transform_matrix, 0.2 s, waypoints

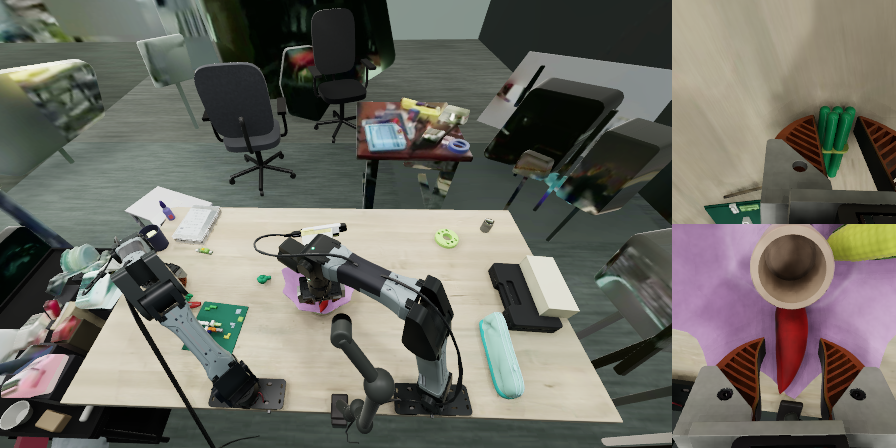R 212 49 152, 10 0 -99, 20 -98 2, 50. L 294 570 14, -2 -5 -100, 94 -34 0, 36. Camera -130 -7 877, 66 3 -75, 3 -100 -1
right matrix: 0.975 0.198 0.102 0.212 0.199 -0.980 0.005 0.049 0.101 0.016 -0.995 0.152; gripper: 0.050
left matrix: 0.337 0.941 -0.023 0.294 0.940 -0.337 -0.055 0.570 -0.059 -0.003 -0.998 0.014; gripper: 0.036

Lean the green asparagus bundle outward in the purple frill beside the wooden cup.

right matrix: 0.975 0.194 0.105 0.212 0.194 -0.981 0.009 0.049 0.105 0.011 -0.994 0.152
left matrix: 0.340 0.940 -0.023 0.294 0.938 -0.341 -0.059 0.570 -0.063 -0.001 -0.998 0.014; gripper: 0.020
